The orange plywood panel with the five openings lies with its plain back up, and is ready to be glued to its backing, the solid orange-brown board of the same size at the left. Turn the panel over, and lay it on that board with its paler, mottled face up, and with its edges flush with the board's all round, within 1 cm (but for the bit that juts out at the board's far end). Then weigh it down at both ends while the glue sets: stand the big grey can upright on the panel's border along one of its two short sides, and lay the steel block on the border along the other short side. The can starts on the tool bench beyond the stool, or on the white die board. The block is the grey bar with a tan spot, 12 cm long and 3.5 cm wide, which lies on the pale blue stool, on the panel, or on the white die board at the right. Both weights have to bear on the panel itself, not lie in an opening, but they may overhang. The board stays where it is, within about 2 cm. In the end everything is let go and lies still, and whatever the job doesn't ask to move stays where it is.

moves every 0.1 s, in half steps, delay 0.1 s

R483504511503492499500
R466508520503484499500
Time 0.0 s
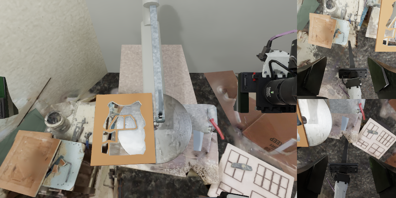C563 R572628311496590544600504501087 L396625307499586550600500503087

R432516536505470498500
R407522548508460496500
R377532555508448496500
R359536559506440494500
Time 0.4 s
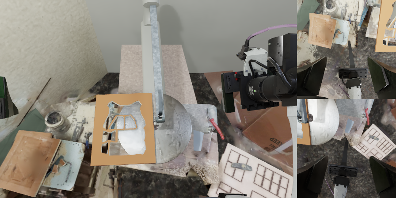C563 R560631315489589544598503518087 L396625307499586550600500503087

R344538552503434492500
R339538543500432489500
R338534535500432487500
R335522529506430489500
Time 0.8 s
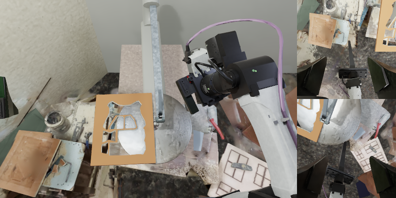C563 R534639321477591534585502553087 L396625307499586550600500503087

R339526524508430490500
R341536519506430489500
R352562518503430486500
R361586515500430483500
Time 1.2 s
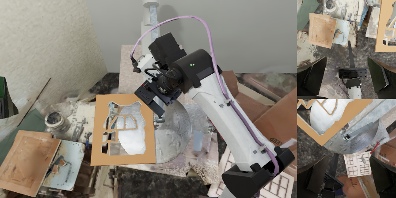C563 R507646323471593523559498581087 L396625307499586550600500503087

R383612512495430479500
R397628515493430478500
R419626514492436480500
R432620512491440482500
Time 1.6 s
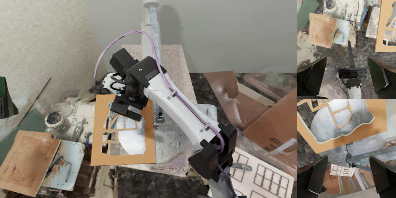C563 R488666325477597509528498596087 L396625307499586550600500503087

R449596506494450487500
R461578501494456492500
R474552495496468494500
R477534498496476499500
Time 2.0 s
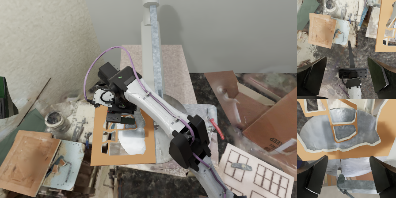C563 R481683327484599500505501600087 L396625307499586550600500503087

R482516498497484501500
R487508495497488501500
R490504492497492501500
R488504492497494501500
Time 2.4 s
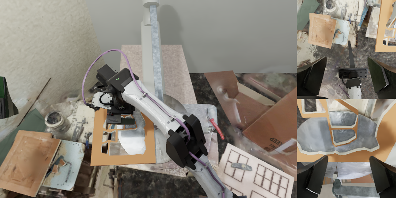C563 R480686327485599499499500600087 L396625307499586550600500503087

R488504492496494501500
R491504490496494501500
R493506491496496501500
R500508487494498498500
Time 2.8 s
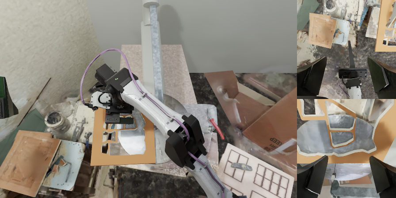C563 R478685328483599501497499600087 L396625307499586550600500503087

R503508491494500498500
R505506491
R505504493
R506502494
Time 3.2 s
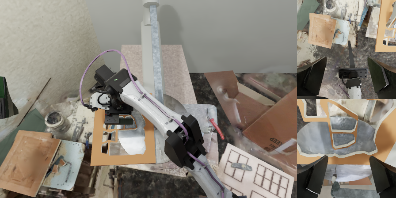C563 R478686327483598499496500600087 L396625307499586550600500503087

R506500496
R506500496
R503500497
hold
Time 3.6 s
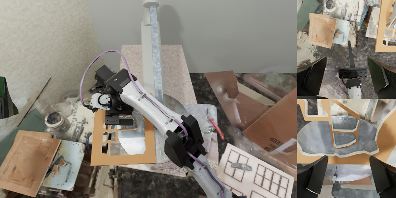C563 R478686327483599498496501600087 L396625307499586550600500503087

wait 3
R494510498
R489520494
R480538491
R472554490
R471546498
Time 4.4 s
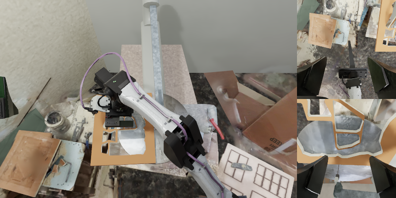C563 R478688324486599496495503600087 L396625307499586550600500503087

R472548507505502504500
R477544511507504505500
R478544514507504505500
R478540514507504505500
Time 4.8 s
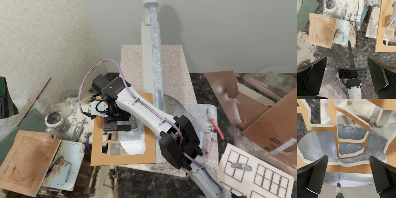C563 R476695323486599495495504600087 L396625307499586550600500503087

R480534514506504506500
R483530513507504505500
R485528512507502505500
R483526513507502505500
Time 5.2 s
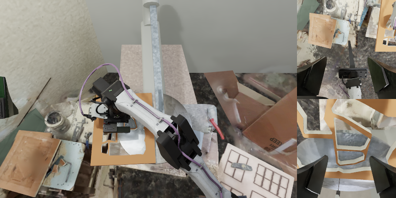C563 R475699323486599495495504600087 L396625307499586550600500503087

R485528512505502504500
R485524512505502504500
R488520511505502504500
R488516511505502504500
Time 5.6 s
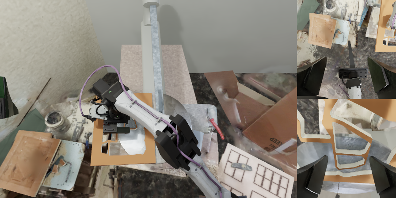C563 R474701323486599495495504600087 L396625307499586550600500503087

R490514509505502504500
R490512509505502504500
R490510509505502504500
R490508509505502504500
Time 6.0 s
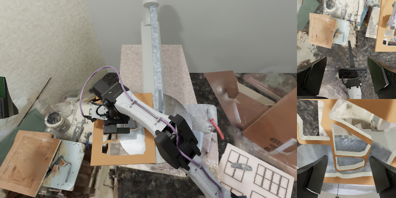C563 R474702323486599496495504600087 L396625307499586550600500503087

R490506509505502504500
R494504506
R497502503
hold
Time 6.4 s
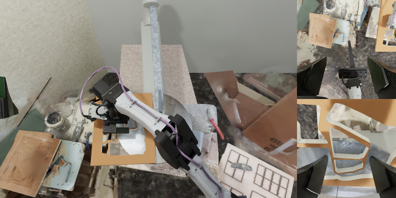C563 R473703324484599497496503600087 L396625307499586550600500503087

hold
hold
hold
hold
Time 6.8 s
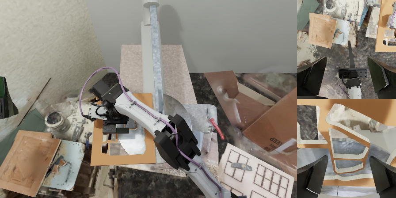C563 R473703324485599497496502600087 L396625307499586550600500503087

hold
R499500504500500500460
R499500502500500500460
R500498500498500499460
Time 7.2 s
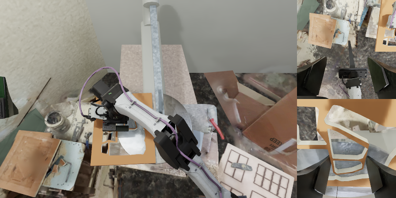C563 R473703324484599498496501600070 L396625307499586550600500503087

R502498501498500499460
R502498501500500500460
R500498500500500500460
R498494499
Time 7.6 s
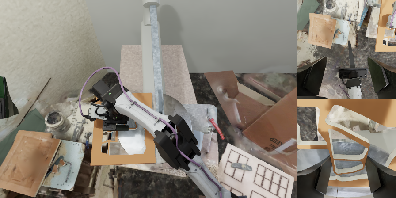C563 R473703324484599498496501600068 L396625307499586550600500503087

R496488499501498503490
R491478497
R485468495504496506490
R469446485507492509490
R456426474512486515490
R445400464514480520490
R444374461518478527490
R464336464516482544490
R480306466514486562490
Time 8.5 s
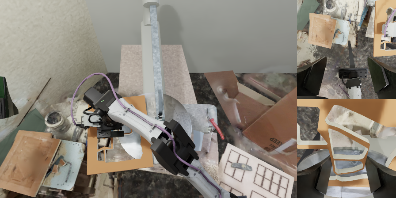C563 R467700317482598497487500599068 L396625307499586550600500503087

R489294471512490576490
R487298476513490583490
R488322485510492586490 L509502499500502494500
R492344487510490586490 L519506500498504487500
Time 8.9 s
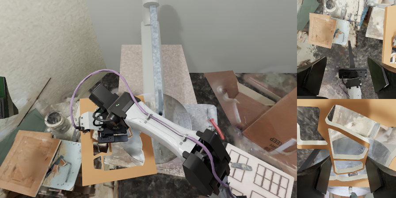C563 R469679308458591497483496599068 L396625307499586550600500503087

R492360487508490586490 L538510501498510474500
R491360484510488588490 L555516500496514463500
R485354488512488593490 L573522498494520449500
R482348492513490596490 L586526496493522440500
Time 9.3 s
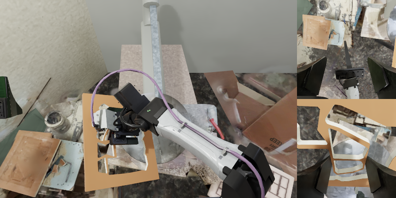C563 R474670303434575494484494599068 L400626307508586551600491499087

R474352502514492594490 L595528495492524432500
R469356510515494590490 L601524497493526428500
R464362517517494584490 L601516501496526427500
R467366520519496581490 L602510506500526426500
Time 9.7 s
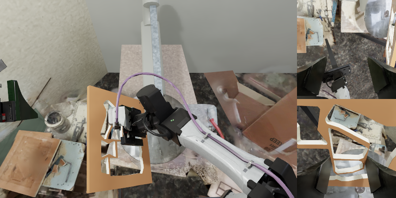C563 R474663302414551494489493599068 L412632306537582543593463491087

R475364517521494579490 L604510517503524425500
R485358512523494580490 L609512527505522424500
R497352501526492579490 L608510542509516427500
R510348491530488578490 L607506550512512430500
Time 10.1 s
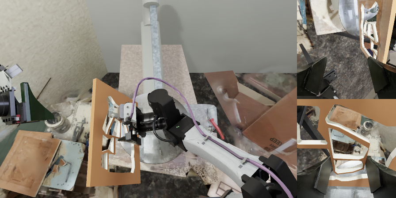C563 R472662304405529496494495600068 L425637307564567537575436485087

R521348476534484573490 L601498556514506435500
R531350466535482569490 L596490559515504438500
R533358459538482562490 L594478547517504440460
R537368456538484554490 L594466535519508441460
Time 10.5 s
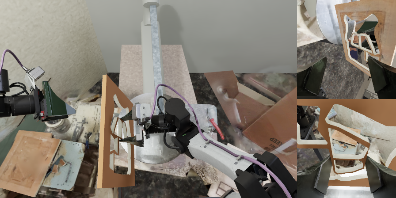C563 R475657301400506494493495600068 L439645314580547536555418484079

R532382462537488545490 L591454506518514443469
R529394470534492535490 L586442483519518445492
R522404480532496530490 L577434455518526449495
R518414489529500525490 L571434436516530453500
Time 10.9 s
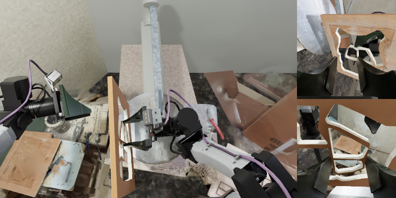C563 R477651297401494487488490599068 L453648315590527534534407484041

R517422493528502523490 L557438422514534458500
R516428497525504519490 L547444413513534464500
R515432499523504519490 L533448418512532472500
R515434499524504517490 L523452421512528479500
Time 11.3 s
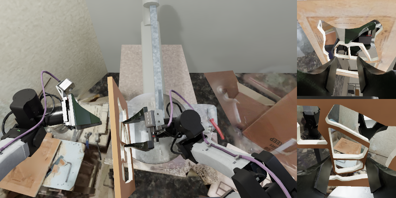C563 R478649295401492485486487598068 L462645306597509523514403482041

R513438498522504516490 L513458437514524484500
R510454497519502513490 L508466448512518489500
R504474499512502508490 L504474463511514493500
R501494503 L501480473510510495500
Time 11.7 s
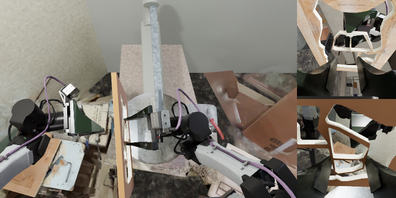C563 R480641295402486485489477597068 L465642299599502515505402480041

R499502504 L500484477508508496500
R499504504 L501488479507508498500
R499506504 L501490479505508498500
R499504504 L501490479507508498500
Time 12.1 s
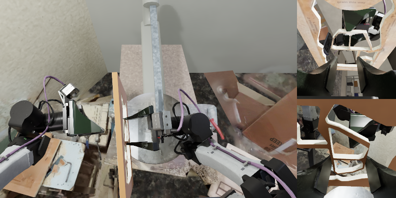C563 R480640295402485485489475596068 L465641299599500514503403478041

R499504504 L500492483504506499500
R499504504 L500494487
R499504504 L500496494
R499504504
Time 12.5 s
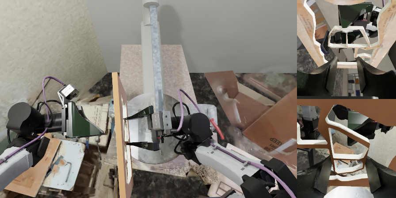C563 R480640295402485485489475596068 L465639296599499511502403475041

R499504504 L499504502
R499504504 L501504503
R499504504 L501504503
R499504504 L501504503
R499504504 L499504502
R499504504 L499504502
R499504504 L499502502
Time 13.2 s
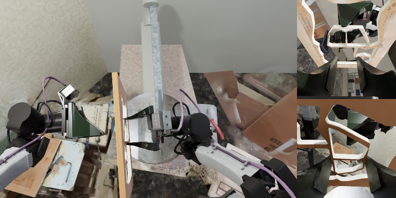C563 R480640295402485485489475596068 L465639296599499511502403476041

R499504504
R499504502
R499504502
hold
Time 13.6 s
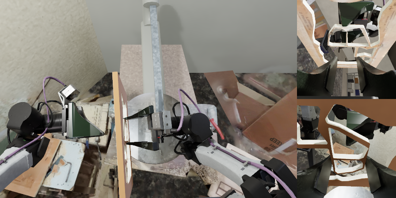C563 R480640295402485486489475596068 L465640296599500511502403476041

L512500502
L523500502
L544500502503500499500
L555500506
L543500515501494496500
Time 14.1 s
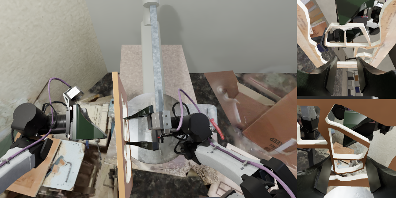C563 R480640295402485486489476596068 L469640293600500507501403476041

L538500524501492496500
L536496530503490497500
L529492527503492497500
L529486525506492496500
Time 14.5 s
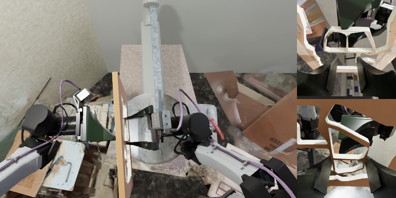C563 R480640295402486486489476597068 L475641292600500506501403477041

L528484529506492496500
L529486527506492496500
L529484527506494496500
L524484528506492496500
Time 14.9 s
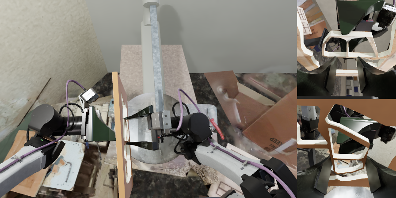C563 R480640295402486486489476597068 L478642293600500506502403478041

L525484526506492496500
L523484525506492496500
L523486525506494496500
L519486526506494496500
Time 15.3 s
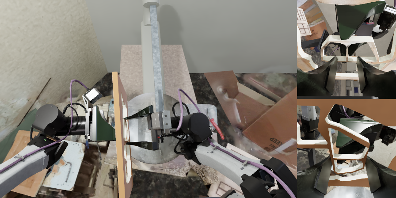C563 R480640295402486486489476597068 L481641293600500507502403478041

L515486524506494496500
L509484522508494496500
L509484522508494496500
L507484522508494496500
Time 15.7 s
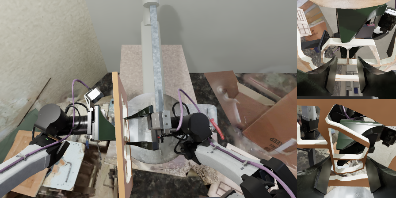C563 R480640295402486486489476597068 L482642293600500507502402478041

L507486522506494496500
L507488517505496498500
L504494512
L502494505
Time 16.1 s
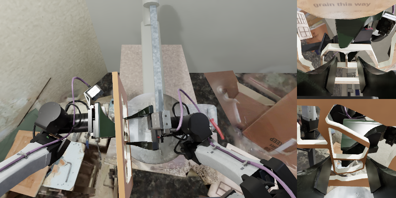C563 R480640295402486486489476597068 L483640296600499509502403476041

hold
hold
hold
L500500500500500500460
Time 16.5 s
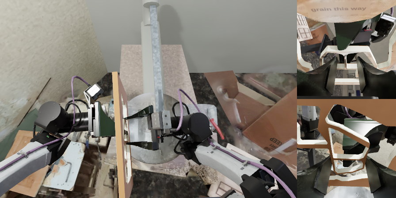C563 R480640295402486486489476597068 L483640296600499510501403475041

L500500500500500500460
L500500500500500500479
hold
hold
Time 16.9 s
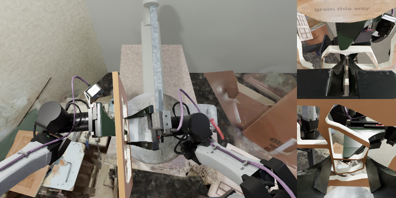C563 R480640295402485486490476596068 L483640297600499510502403475004

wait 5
R500502500498500499520
R500502500498500499520
R500502500498500499518
hold
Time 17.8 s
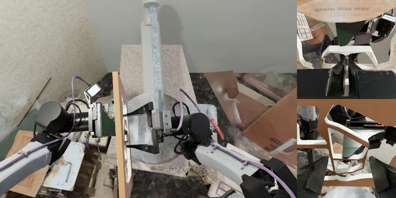C563 R480640296402485486490476596086 L483640296600499510502403475004

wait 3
R511504500
R523506502
R547510504
R564512499
R572508506489504494500
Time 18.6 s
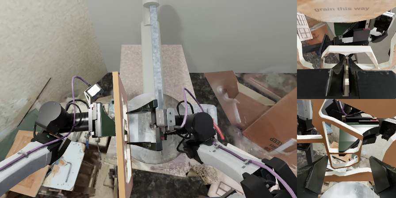C563 R484641299402485490494478597086 L483640296600499510502403475004

R572502512480512491500
R569500515469522487500 L490512505501498504497
R564502518459528484500 L482526511501494509497
R562518522450532480500 L464554519500490517497
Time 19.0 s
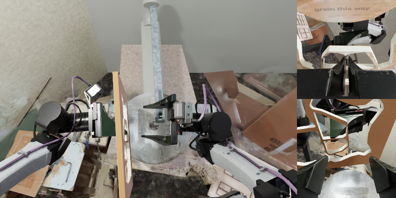C563 R496639304401487503505484599086 L483640296600500510502403475004

R563534531444540478500 L447576526500486523497
R567540534444546478500 L424604529500482532497
R568534530447548477500 L411624524498482537497
R573522528451548477500 L402636514494484540497
